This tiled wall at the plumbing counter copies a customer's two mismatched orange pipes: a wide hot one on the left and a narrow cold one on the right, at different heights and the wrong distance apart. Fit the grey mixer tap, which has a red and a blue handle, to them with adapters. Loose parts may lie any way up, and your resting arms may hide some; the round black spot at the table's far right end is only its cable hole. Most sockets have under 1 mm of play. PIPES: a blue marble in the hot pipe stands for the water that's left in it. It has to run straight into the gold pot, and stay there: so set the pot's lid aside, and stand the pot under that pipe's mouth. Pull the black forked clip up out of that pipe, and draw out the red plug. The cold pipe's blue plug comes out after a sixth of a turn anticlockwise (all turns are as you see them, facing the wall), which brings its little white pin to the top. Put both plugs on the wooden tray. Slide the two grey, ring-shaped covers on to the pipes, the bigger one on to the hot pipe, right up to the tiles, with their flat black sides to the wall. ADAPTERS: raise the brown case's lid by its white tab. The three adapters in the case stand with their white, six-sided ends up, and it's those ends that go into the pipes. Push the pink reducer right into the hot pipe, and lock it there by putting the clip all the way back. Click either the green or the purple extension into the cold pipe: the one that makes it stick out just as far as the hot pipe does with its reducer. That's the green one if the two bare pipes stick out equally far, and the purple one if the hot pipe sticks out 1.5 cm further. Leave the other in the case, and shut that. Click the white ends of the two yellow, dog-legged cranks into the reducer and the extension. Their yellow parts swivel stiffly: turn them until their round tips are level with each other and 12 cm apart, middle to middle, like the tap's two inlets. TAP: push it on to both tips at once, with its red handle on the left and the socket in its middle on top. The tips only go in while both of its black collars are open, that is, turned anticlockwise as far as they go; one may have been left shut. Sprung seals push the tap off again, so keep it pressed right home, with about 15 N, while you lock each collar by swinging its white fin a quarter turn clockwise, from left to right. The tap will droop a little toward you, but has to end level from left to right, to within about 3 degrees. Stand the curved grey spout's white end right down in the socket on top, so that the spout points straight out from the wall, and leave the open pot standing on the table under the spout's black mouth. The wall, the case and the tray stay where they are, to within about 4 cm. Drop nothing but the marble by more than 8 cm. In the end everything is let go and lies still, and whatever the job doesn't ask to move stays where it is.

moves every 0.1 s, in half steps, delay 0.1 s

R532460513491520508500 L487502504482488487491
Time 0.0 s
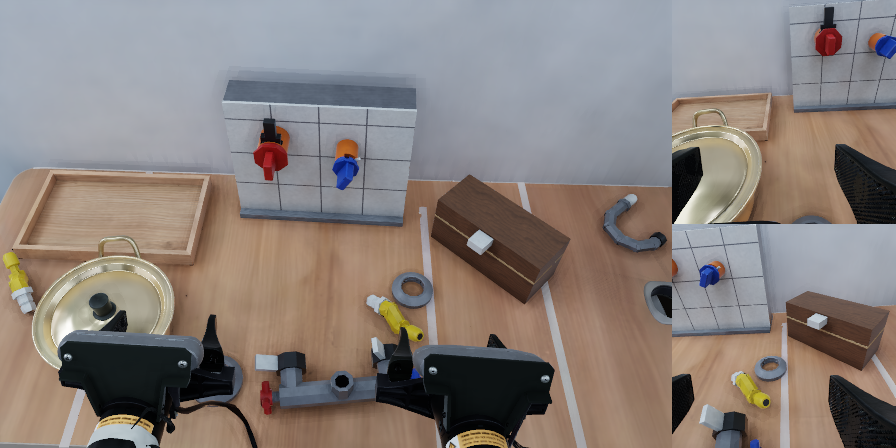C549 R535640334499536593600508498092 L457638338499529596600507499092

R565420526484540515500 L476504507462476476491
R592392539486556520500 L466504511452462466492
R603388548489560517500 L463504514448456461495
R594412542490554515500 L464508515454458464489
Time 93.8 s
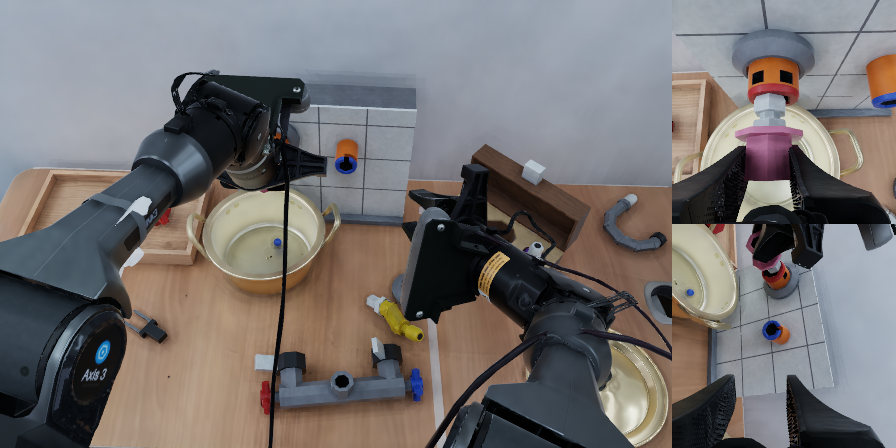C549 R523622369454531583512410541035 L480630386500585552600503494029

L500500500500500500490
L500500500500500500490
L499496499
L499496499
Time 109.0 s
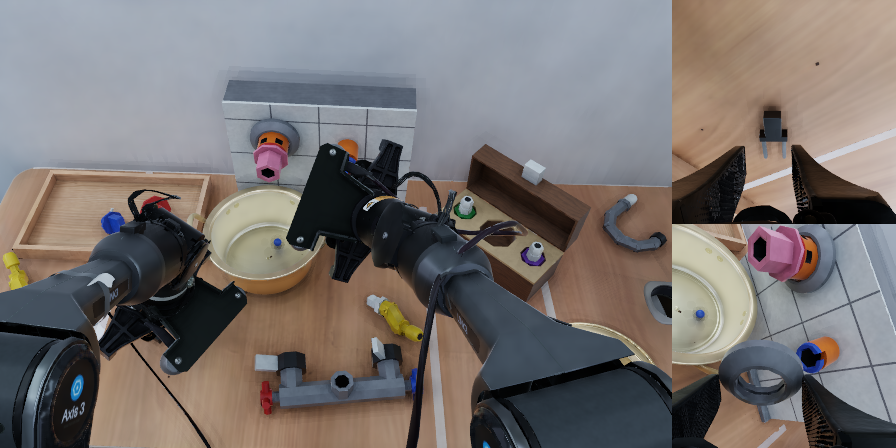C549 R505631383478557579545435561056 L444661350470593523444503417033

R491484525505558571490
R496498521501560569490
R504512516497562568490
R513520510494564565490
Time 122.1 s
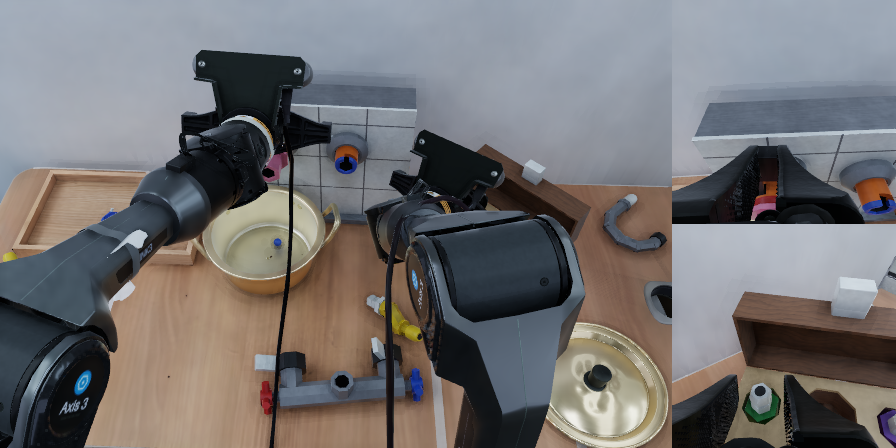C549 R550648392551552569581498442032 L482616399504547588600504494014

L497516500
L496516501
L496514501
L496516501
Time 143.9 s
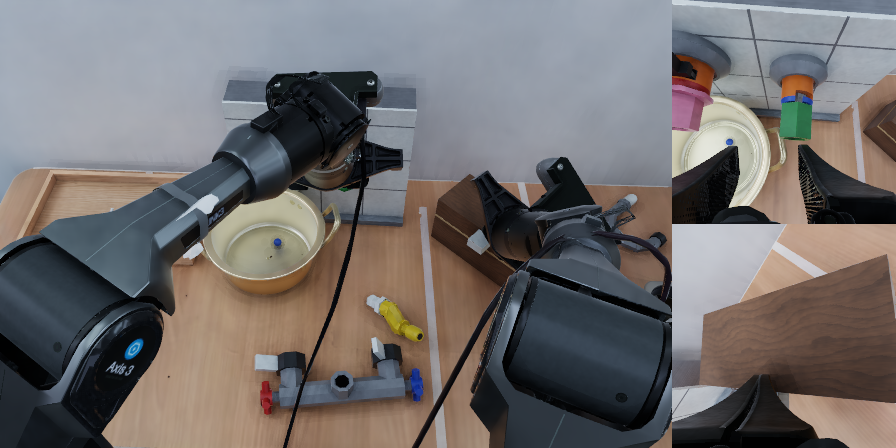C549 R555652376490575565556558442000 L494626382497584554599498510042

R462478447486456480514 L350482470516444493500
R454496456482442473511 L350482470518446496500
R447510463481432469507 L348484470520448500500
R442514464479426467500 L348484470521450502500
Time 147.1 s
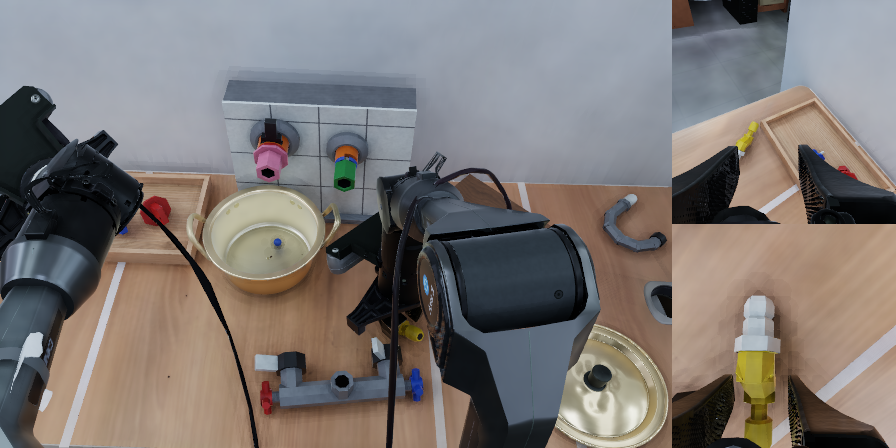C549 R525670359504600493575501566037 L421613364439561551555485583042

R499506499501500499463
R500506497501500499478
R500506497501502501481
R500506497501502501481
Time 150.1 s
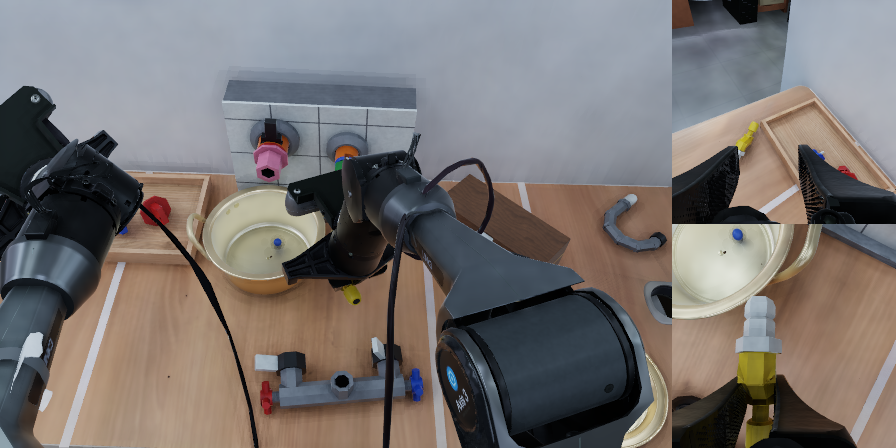C549 R502649364481595525594510533019 L421613364439561551555485583042

R385446531519556560490
R394450534514554560490
R401454539509554561490
R436466549507538544490
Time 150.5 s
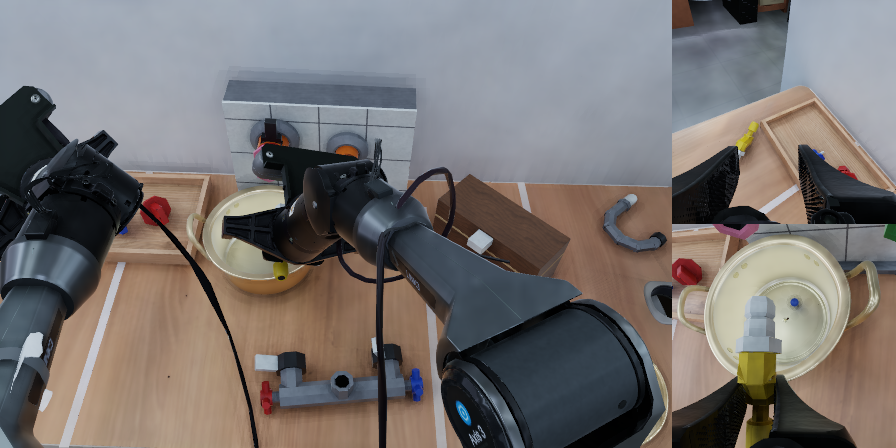C549 R484642367462583541592539507019 L421613364439561551555485583042

R465480559504524527490
R487494544503510511490
R497502528501506504490
R500504517
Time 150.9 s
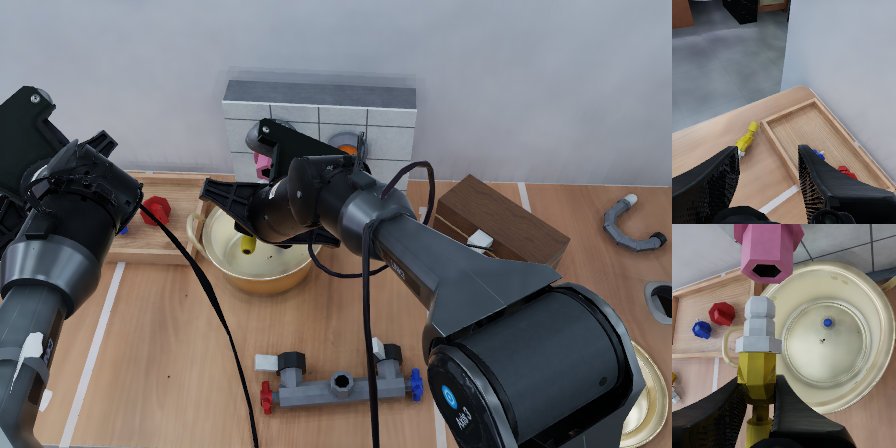C549 R479640372457578545587549498019 L421613364439561551555485583042

R500504514
R501504513
R503506511
R501504510
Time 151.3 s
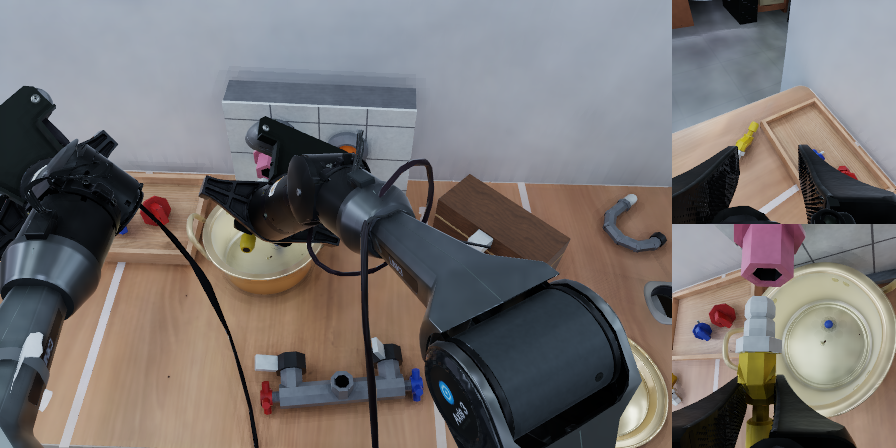C549 R479640373457578545587549498019 L421613364439561551555485583042

R501502507
R500500503
hold
hold
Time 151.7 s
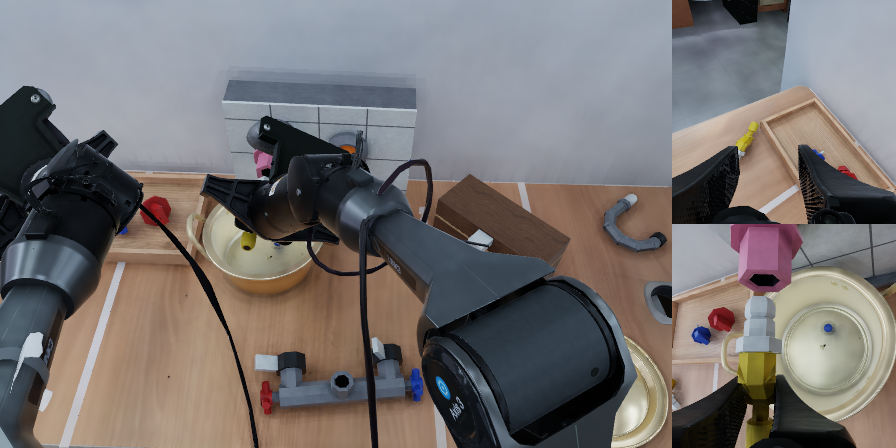C549 R479640374457578546587549498019 L421613364439561551555485583042

hold
R501500504
R503500511497498497490
R504500516
R503502514496498496490
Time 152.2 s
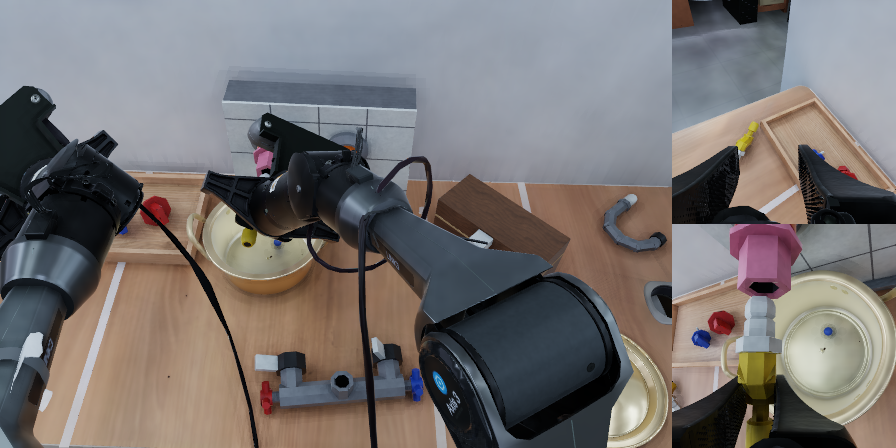C549 R479640376458578547587549498019 L421613364439561551555485583042

R501504513494498497490
R501504513
R503504514
R501502516
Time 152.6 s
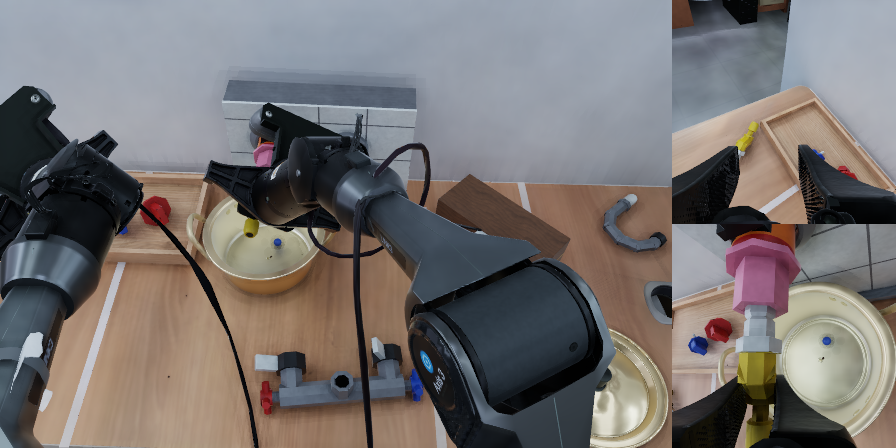C549 R480640379459579546588548497020 L421613364439561551555485583042

R501502516
R500500514
R501500516
R501498516500498500490
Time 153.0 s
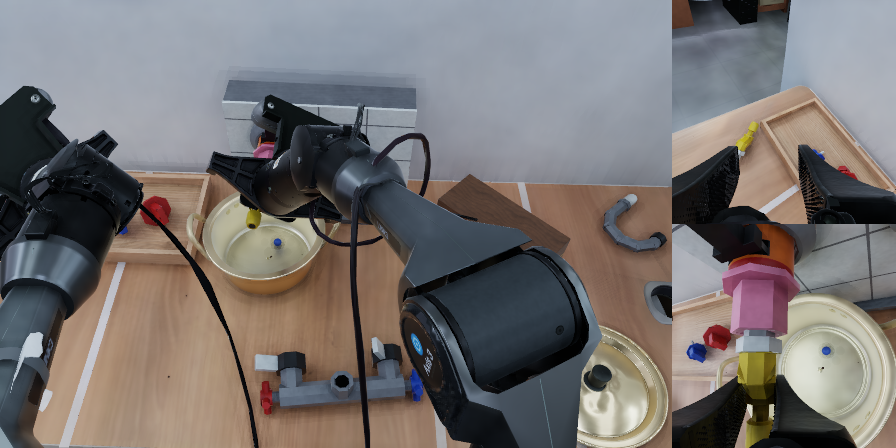C549 R480640382459579546588548497020 L421613364439561551555485583042

R503496514503498500490
R504490521507500499490
R505490523508500500490
R507486527511502500490
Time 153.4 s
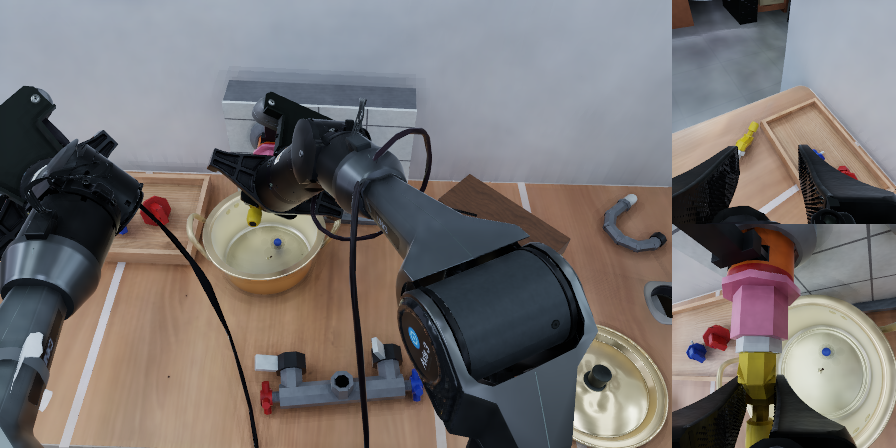C549 R480640382458579544588548497020 L421613364439561551555485582042

R508482534513504502490
R510478538516504502490
R512472544518506502490
R511474543518506502490
R511474543518506502490
R511474543518506502490
R511474543517506503490
R511474543518506502490
R511474543517506500490
R511474543518506502490
R511474543518504502490
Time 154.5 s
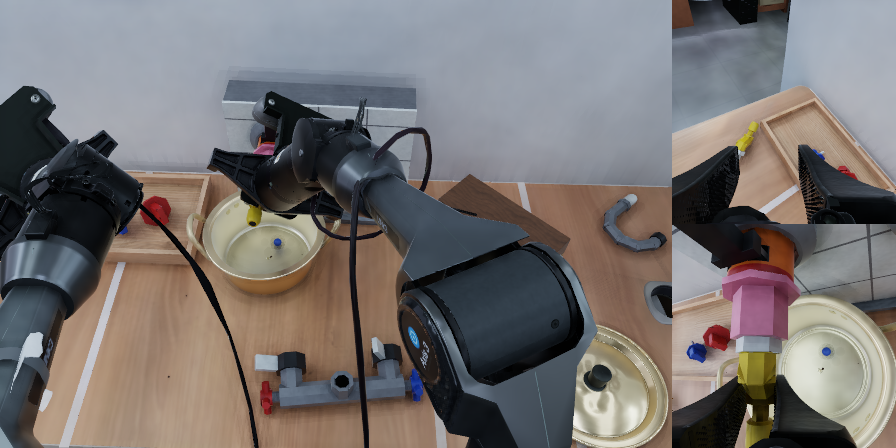C549 R480640382458579544588548496020 L421613364439561551555485583042

R508480531513504502490
R508486523510502502490
R505490517507502501490
R505490517506502500490
R506494511504502493490
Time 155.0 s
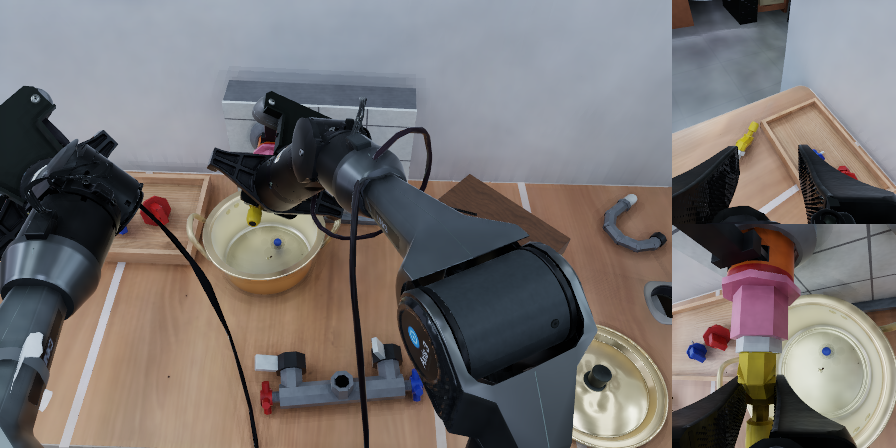C549 R480640382458579544588548496020 L421613364439561551555485583042

R504496507502502487490
R506500503500500483490
R504504499497500483490
R503502497499500487490
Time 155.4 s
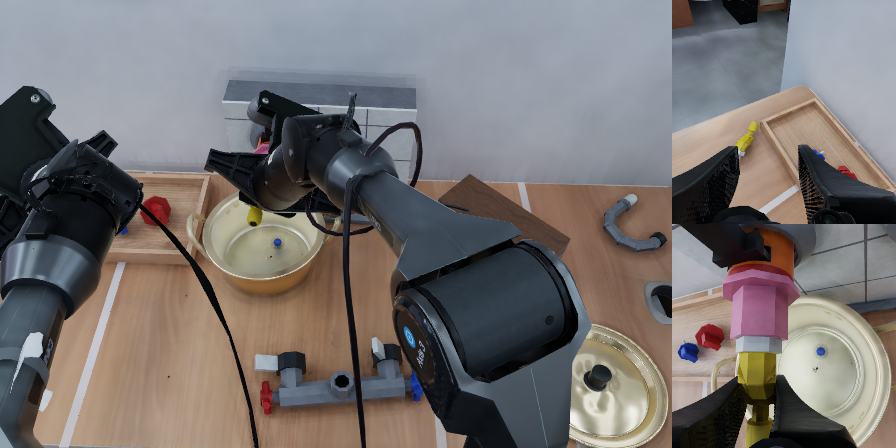C549 R480640382464583544591542496020 L421613364439561551555485582042

R504502499497500477490
R507502499495500466490
R510502499495500460490
R510502499498500460490
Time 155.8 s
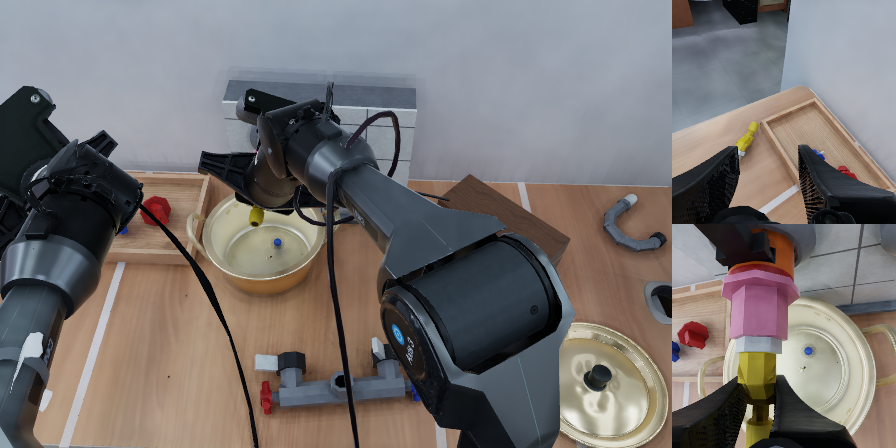C549 R481639382477588542596527495020 L421613364439561551555485582042

R509502497499500465490
R509502497498500466490
R507500499497500477490
R504500499499500487490
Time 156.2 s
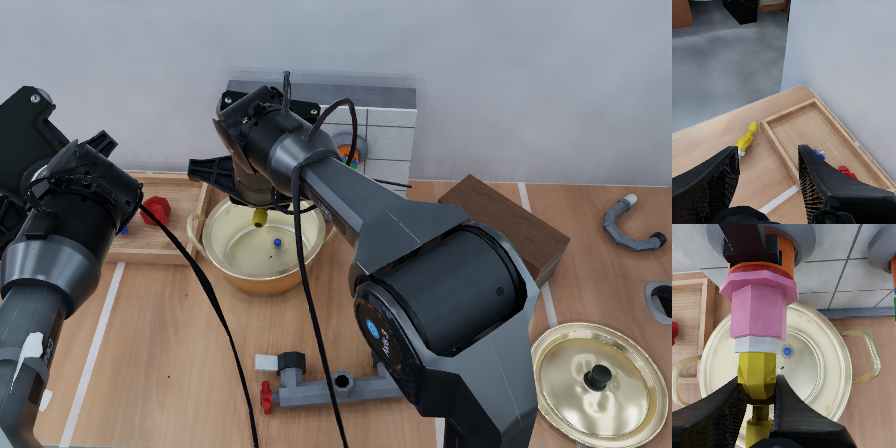C549 R482638382493591541599510495020 L421613364439561551555485582042

hold
hold
hold
hold
hold
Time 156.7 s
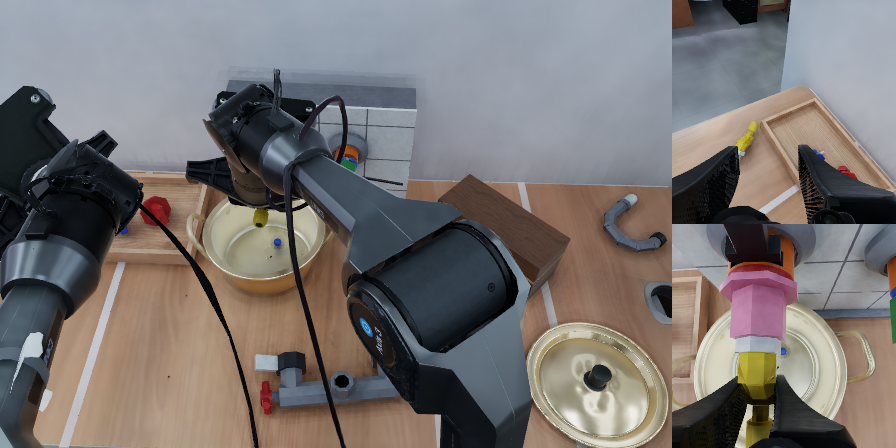C549 R482638382494591541599509495020 L421613364439561551555485582042

hold
hold
hold
R501500499499500501517 L490544515476512496500
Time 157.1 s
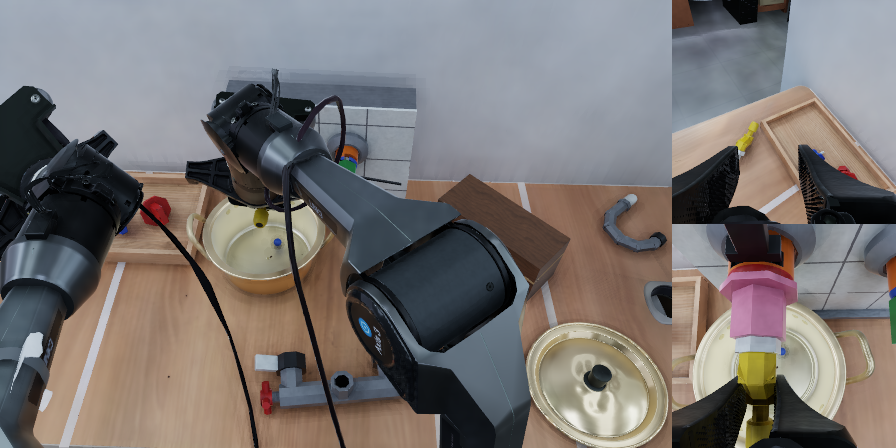C549 R482638382495591541600508495020 L421613364439561551555485583042

R500500500500500503517 L481588530455524491500
R500500500500500503513 L471616539445536487500
L470626546448542481500
R503478486499500504500 L456620543459542481500
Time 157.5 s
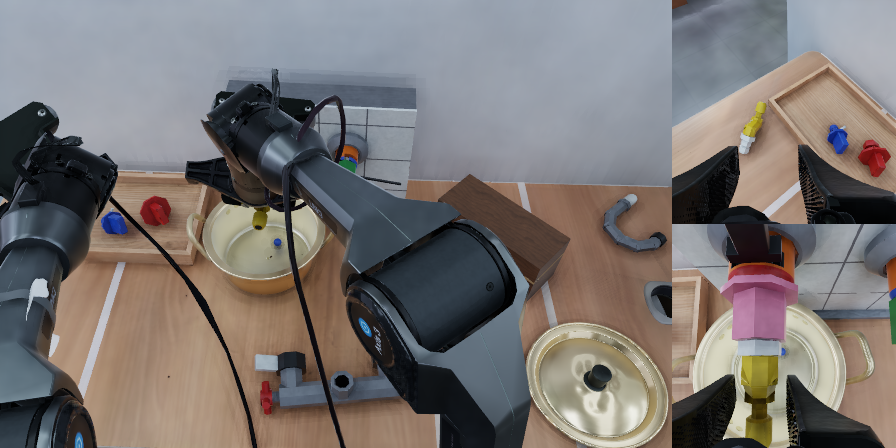C549 R482638382495591541600508495035 L415631367451578539565504576042

R507454473497498506500 L444612543469540480500
R523450452491482517500 L429604536480536483500
R537454438487468530500 L418598530489532486500
R553484428484460535500 L406590519497526491496
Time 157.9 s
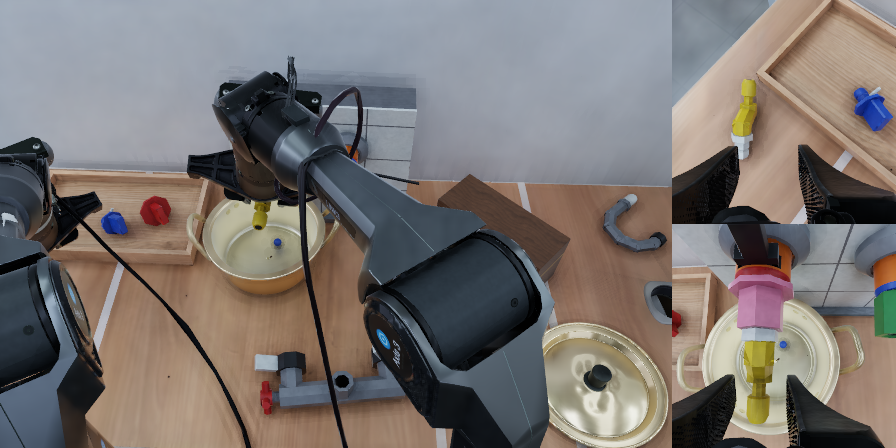C549 R486632377484592537599516502035 L404650371468589533580507560042

R557508424483456537500 L399586512501520496500
R557524427487456535500 L429552511504512499500
R556528428491458534500 L463522511504506501500
R557526436505462528500 L487500513
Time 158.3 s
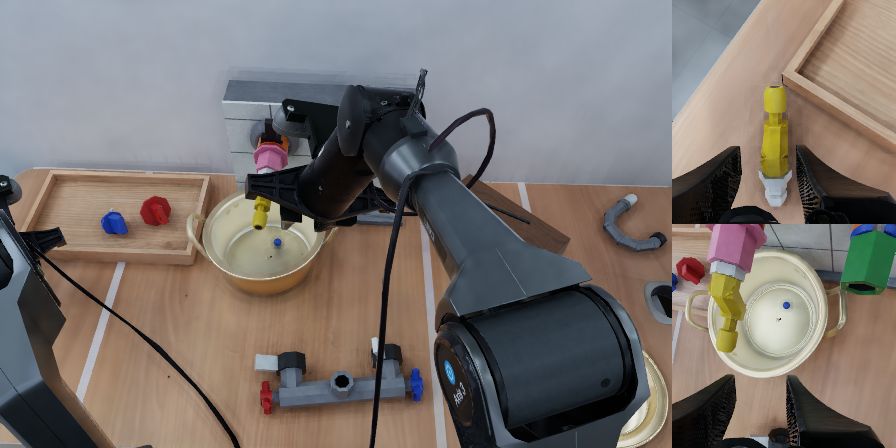C549 R497635367460589523591536522035 L392662371474590534585505552039

R559520445517464526500 L494494511
R563516461532468519500 L494496511
R564514471542472512500 L496496510
R538506479532482507500 L497498508
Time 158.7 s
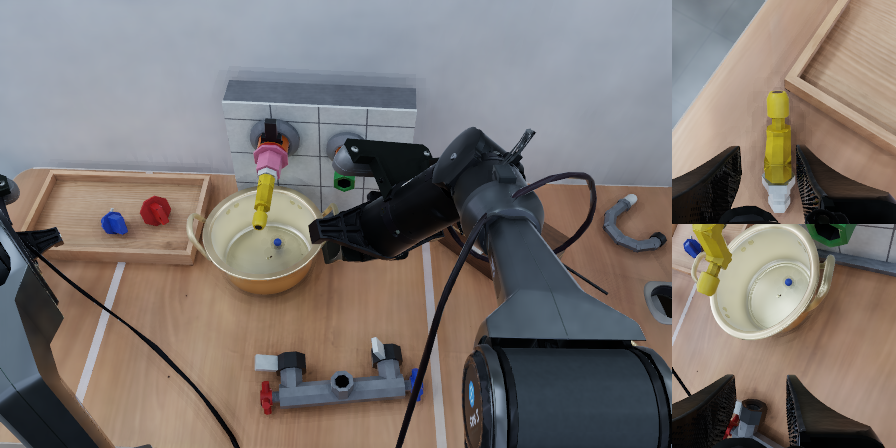C549 R509640361446580525581541543035 L392661372473590535585505552039

R514500492518492504500 L500500506
R500496497507498504500
R497498497
R497498497
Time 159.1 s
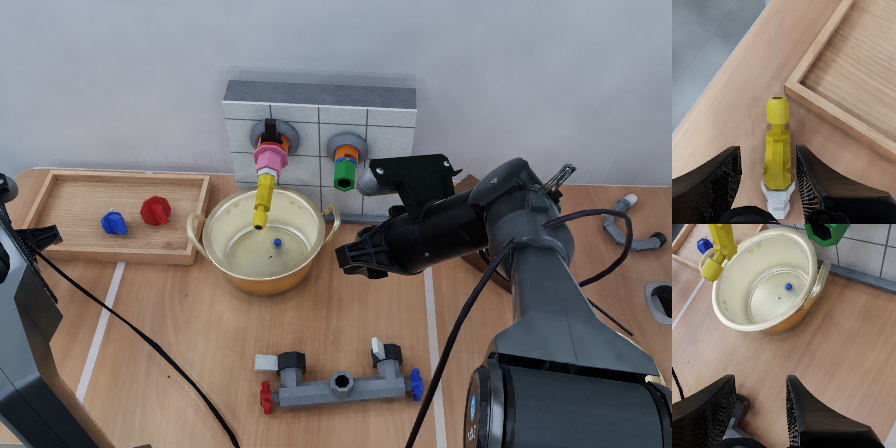C549 R511640361444577529578538550035 L392661373473589536585504553039

R496498496
R497498497
hold
hold
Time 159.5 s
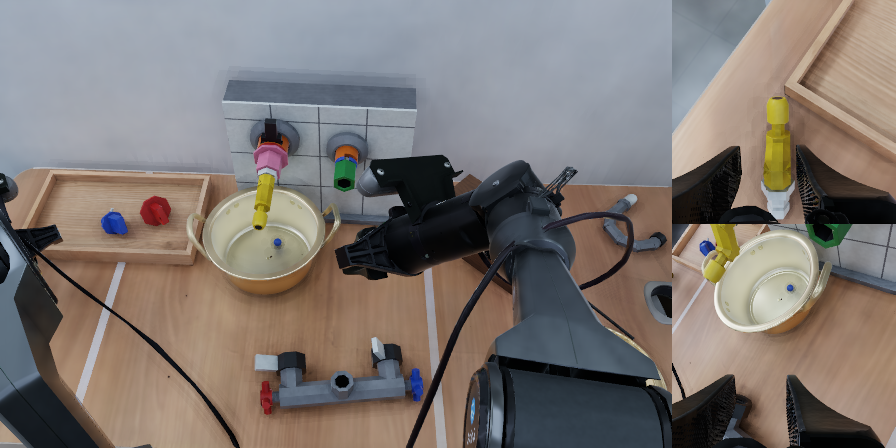C549 R510639360443577530578539549035 L392661373473589536585504553039

hold
L501522510500504497500
L501544518499506493500
L501550518500504494500
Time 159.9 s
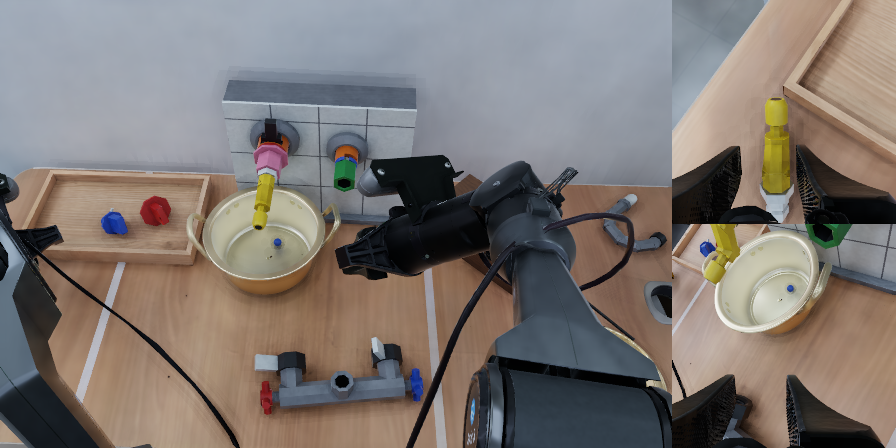C549 R510639360443577530578539549035 L392664374475590536586503552039

L498546513
L496526507
L500512503
L503504497499502499461
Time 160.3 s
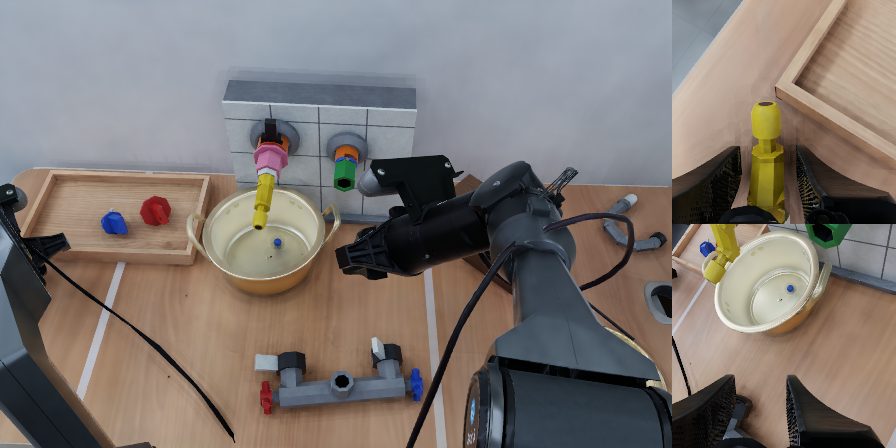C549 R510639360443577530578539549035 L391670376476590537586502551039

L503502497499502499461
L503502497499502499477
L503502497499500499481
L503502497499500499481
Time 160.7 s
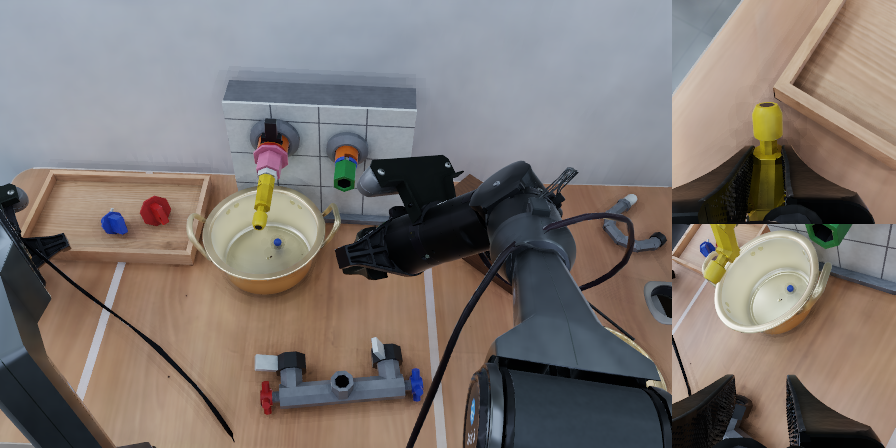C549 R510639360443577530578539549035 L391669376476590537586502550020

L503502497499500499481
L503502497
L503502497
L503502497
L503502497
L503484497
L503466497
L500452497
L496438501
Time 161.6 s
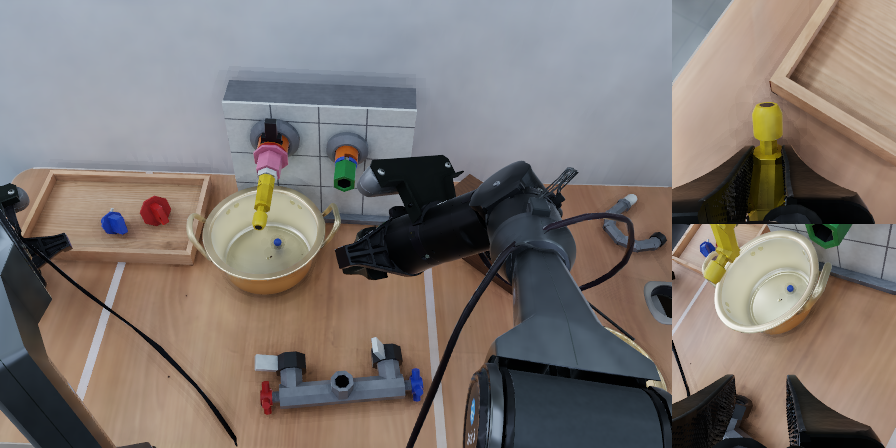C549 R510639360443577530578539549035 L393668375479591535587501550020

L493448504504498504490
L491464503504498504490
L493478504
L493482504
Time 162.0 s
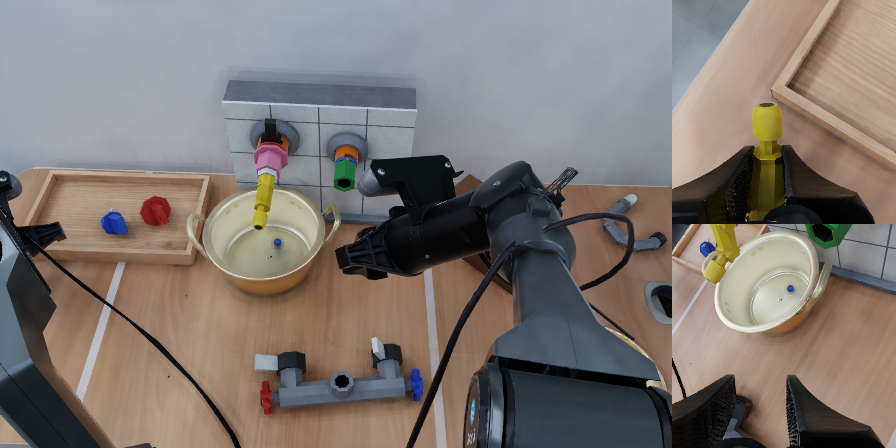C549 R510639360443577530578539549035 L393664375479591535587501550020

L493482504504500504490
L493482504504500504490
L493484504
L494490503
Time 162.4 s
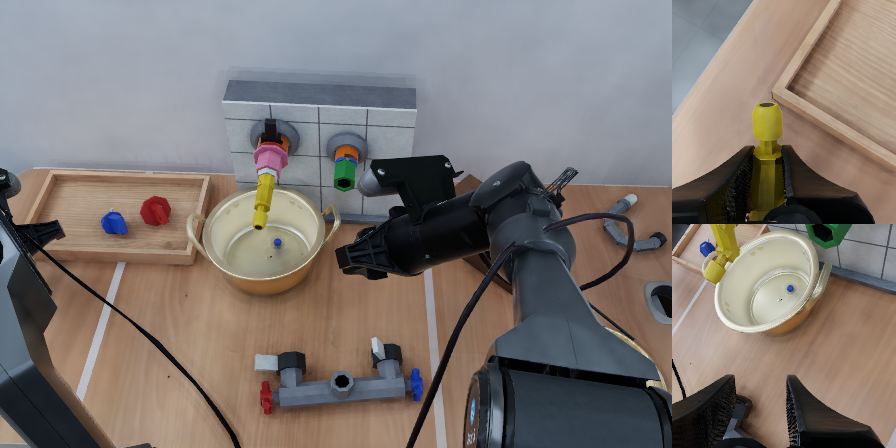C549 R510639360443577530578539549035 L392662376478591536586501550020

L496496501
hold
hold
L526466480494522520490
L553432462488544539490
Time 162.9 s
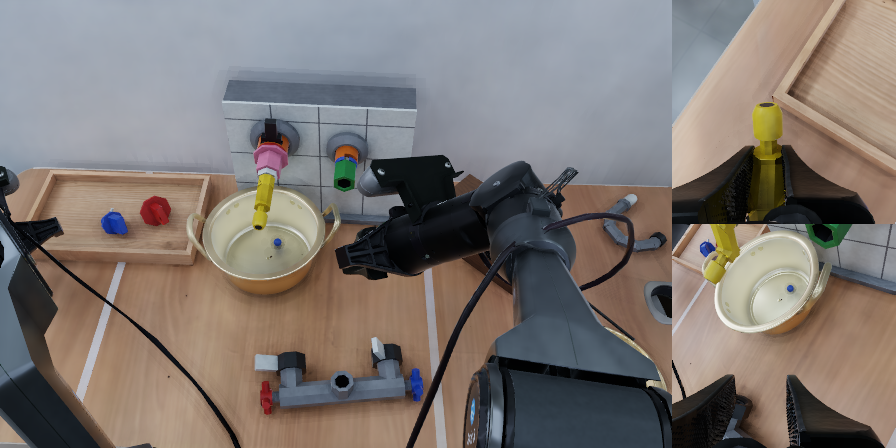C549 R510639360443577530578539549035 L392660375477590537587502549020

L570414454485560554490
L574416455482568559490
L561440477487568561490
L551460498491568559490
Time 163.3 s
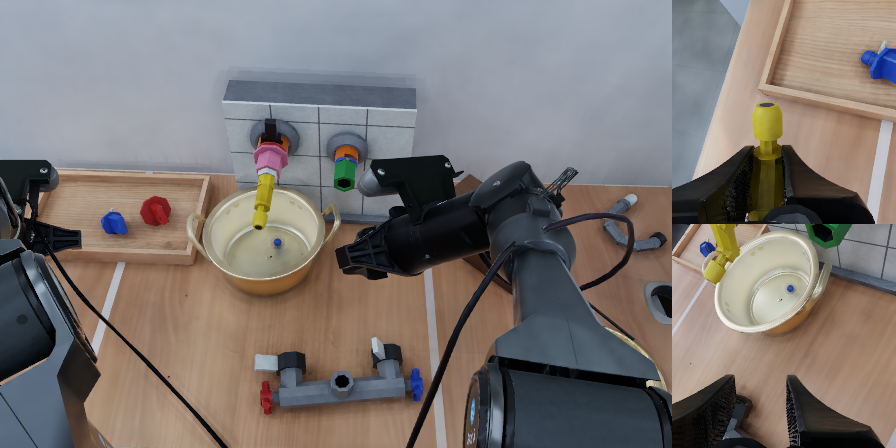C549 R510639360443577530578539549035 L404645368462583542593535515020

L549478522498570558490
L555484536504572558490
L572488542508576554490
L586490545509578547490
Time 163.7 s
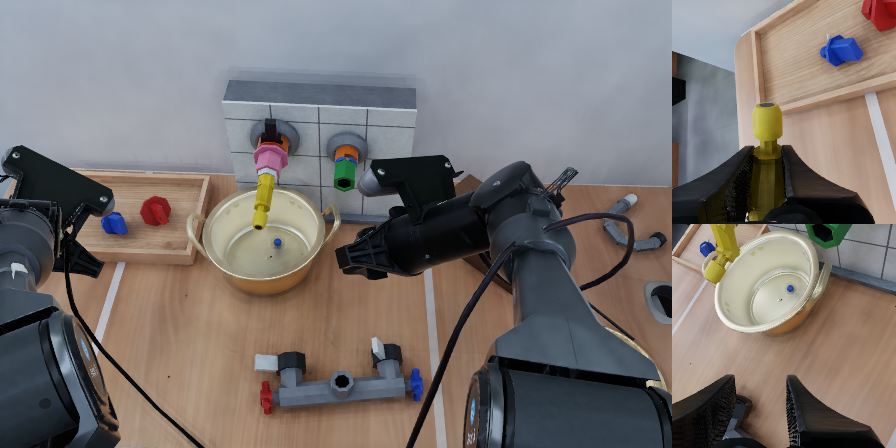C549 R510639360443577530578539549035 L412642370457569558574564479020

L607496538509580541490
L623500531511582537490
L640508517511586534490
L650514504510588530490
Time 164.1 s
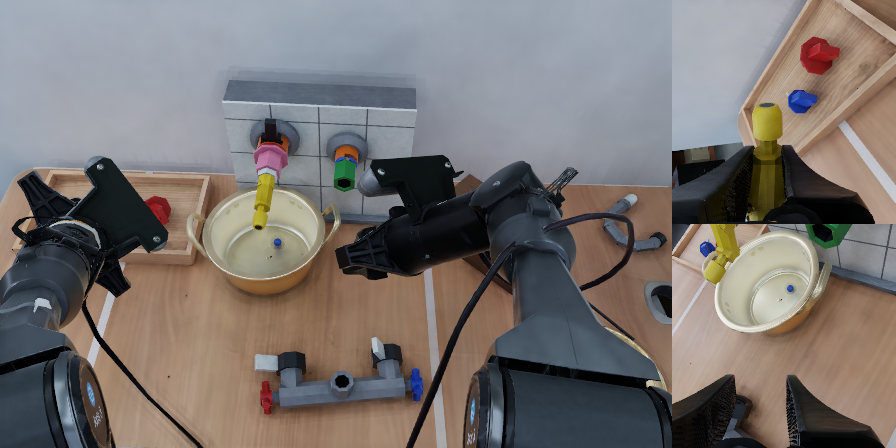C549 R510639360443577530578539549035 L430642375475558578543579455020

L657520486508588526490
L662524470507588521490
L662530451504586516490
L658532438503584511490
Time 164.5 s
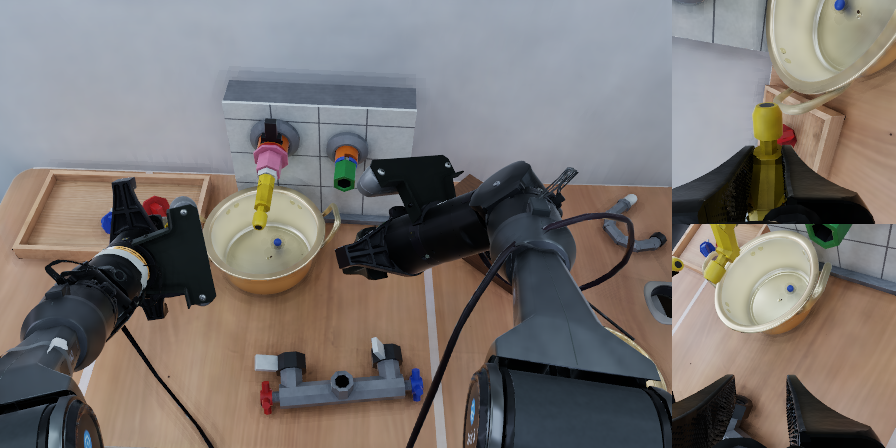C549 R510639360443577530578539549035 L453645371509553585506584447020

L651536422500582508490
L645536411497582506490
L648522434503582497490
L655510461509582486490
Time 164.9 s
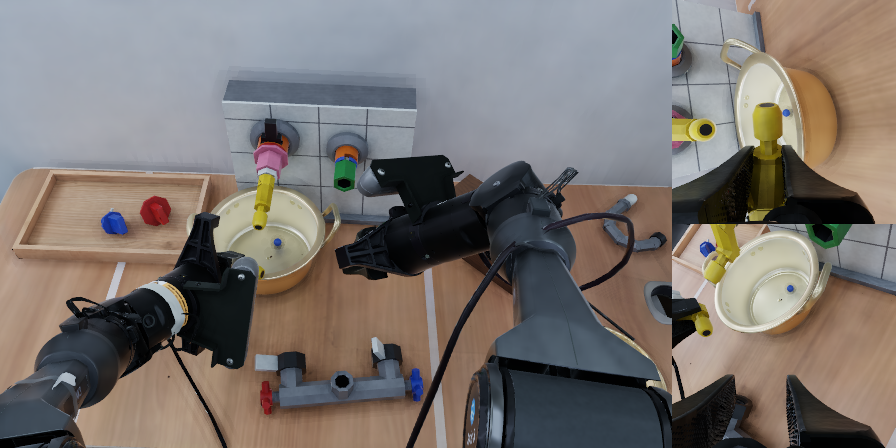C549 R510639360443577530578539549035 L476649359544553573478585452020

L650486513514574475490
L639468554520564466490
L589472550513538473490
L545484526506516483490
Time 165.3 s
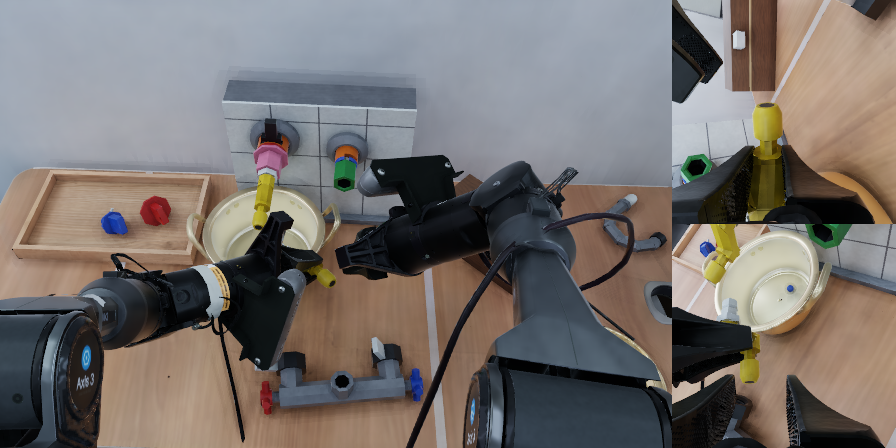C549 R510639360443577530578539549035 L497646364575539554474592470020

L516500504499504490490
L508506500497500494490
L506506500496500496490
L506506500496500496490
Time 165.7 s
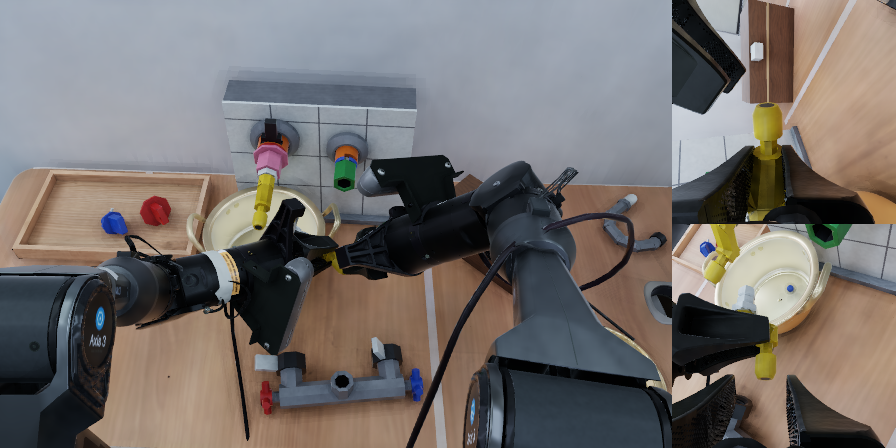C549 R510639360443577530578539549035 L499646365576537553475593472020

L504504499496500496490
hold
hold
hold
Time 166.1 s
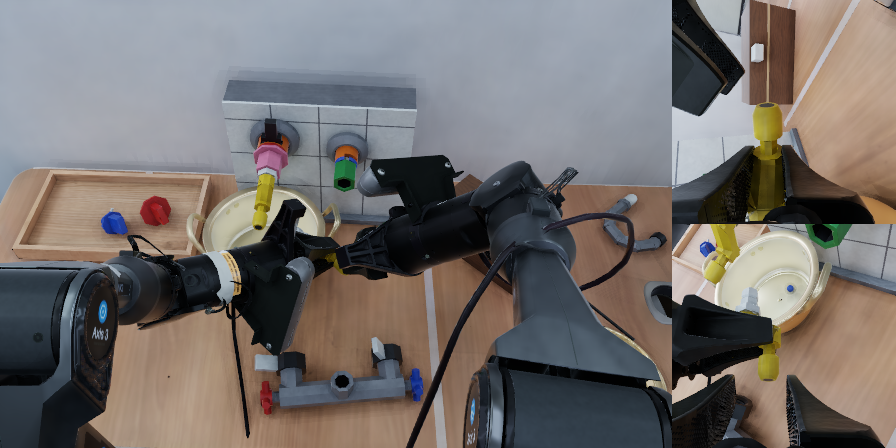C549 R510639360443577530578539549035 L499646365577536552476593471020

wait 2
R491514506
R486524511503500500500
R483528514
R481530515
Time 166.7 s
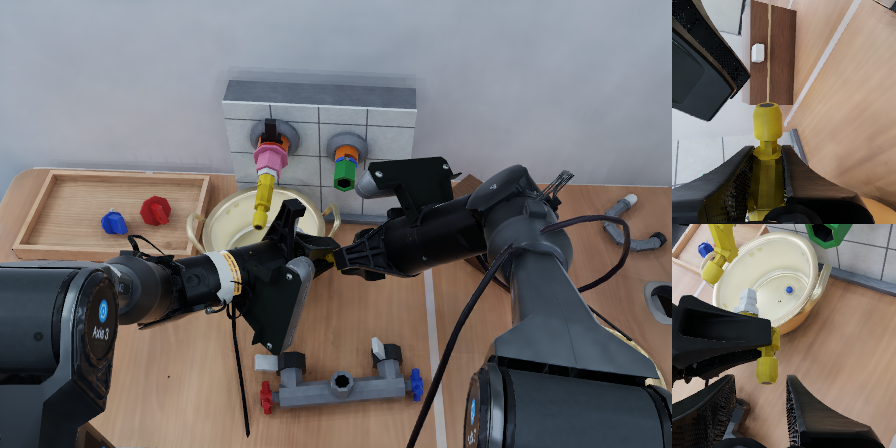C549 R509641361443576531578538550035 L499646365577536552476593470020

R486524511
R489520508
R487520507
R487522507
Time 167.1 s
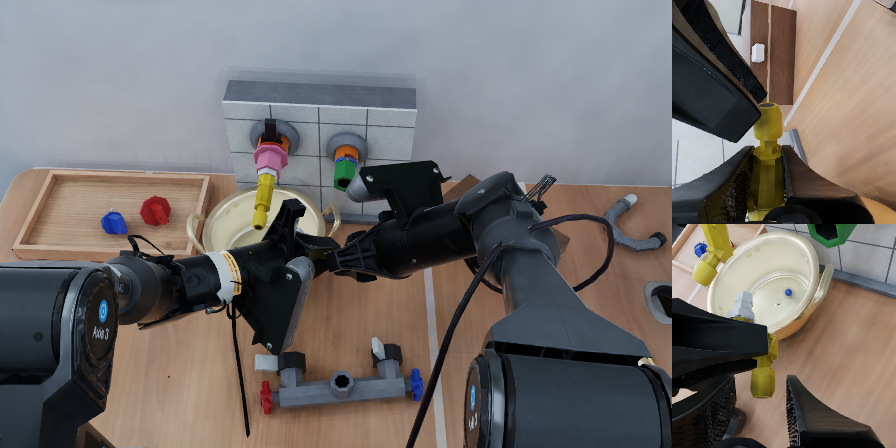C549 R508643363443576532578538550035 L499646365577536552476593470020

R487522507
R487522507
R490518504
R493514501
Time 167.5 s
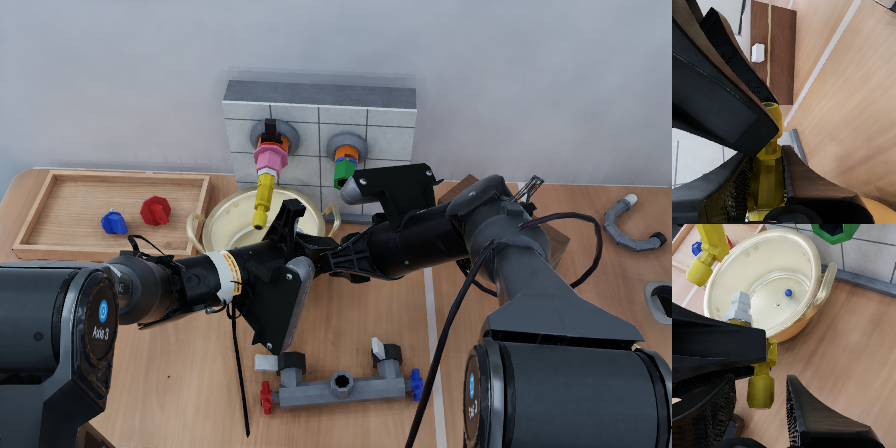C549 R506646364443576532578538550035 L499646365577536552476593470020

R494512500
R494510500497500500465
R494510500497500500465
R497508500497500500480
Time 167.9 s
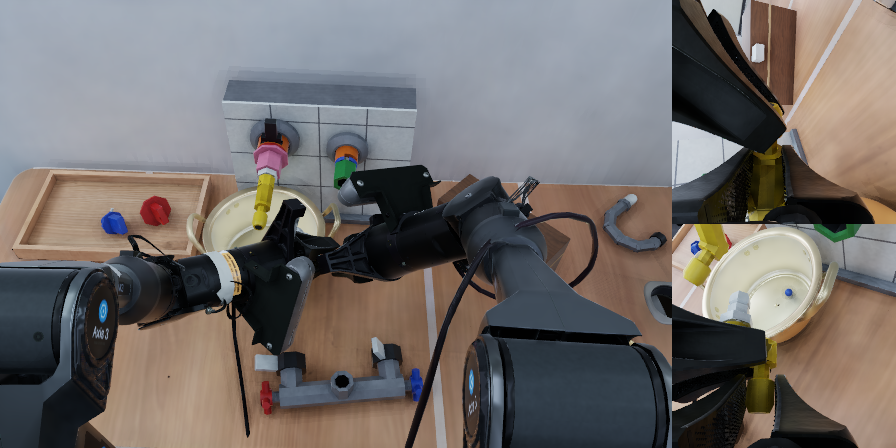C549 R506646364443576532578538550017 L499646365577537552476592470020

R497506500499500501483
R497504500499500501483
R500502500500500500483
hold
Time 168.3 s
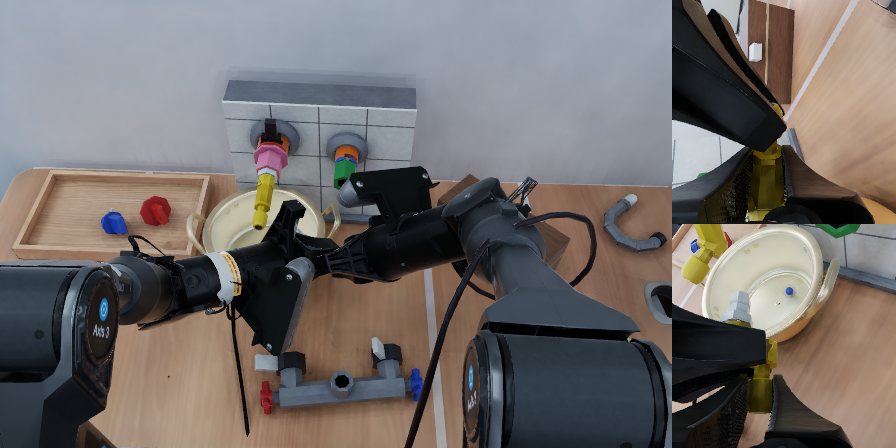C549 R506647364443576531578538550017 L499647365577537552476592470020

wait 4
L500498500500500500515
L500498500500500500515
L500498500501500499511
R500496500
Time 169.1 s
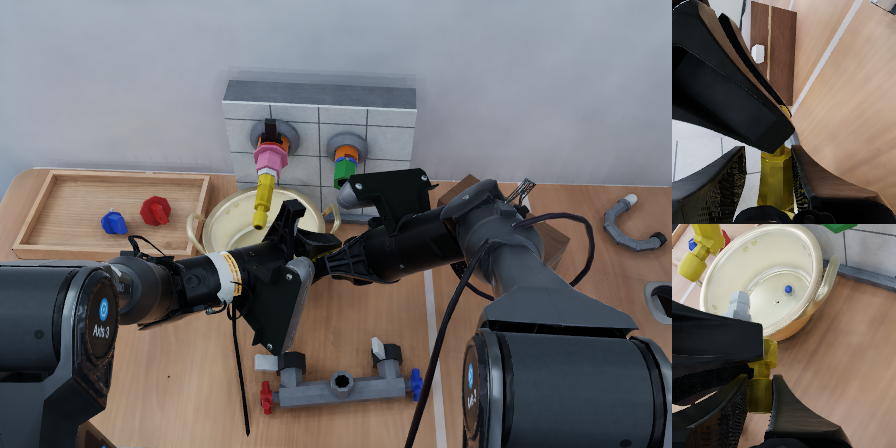C549 R505648364443576531578538549017 L499646364578536552477593470033

R500496500 L497502503
R500496500 L497502503
R500496500 L497504503
R499496501 L497502503
L473490487
